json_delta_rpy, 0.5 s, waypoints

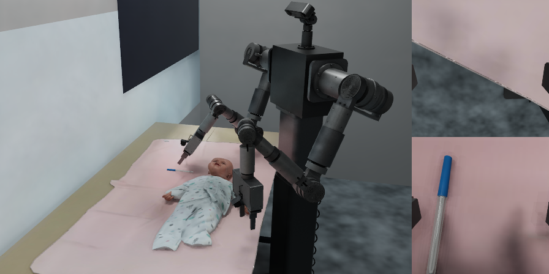R 470 -254 50, 52 -22 -82, -47 -88 -6, 80. L 445 423 94, -3 1 -100, -2 -100 -1, 80. Camera 1019 1623 870, -31 -89 -34, -94 33 0

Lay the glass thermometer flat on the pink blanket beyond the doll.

{"right": {"position": {"x": 18.7, "y": 30.1, "z": 13.6}, "rotation": {"roll": -4.4, "pitch": -1.1, "yaw": -4.8}}, "left": {"position": {"x": 0.1, "y": -0.1, "z": 0.0}}}
